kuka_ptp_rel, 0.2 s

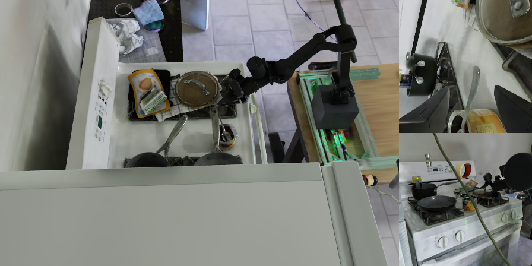R joints 3 106 51 30 -17 65, 492 76 100, 86 33 -39, -24 -42 -87, 42. Camera 605 898 1301, -2 -50 -87, -100 3 0

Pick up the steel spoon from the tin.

PTP_REL {A1 -0.31, A2 0.07, A3 -0.04, A4 0.05, A5 -0.13, A6 1.27}
GRIP(42.1)
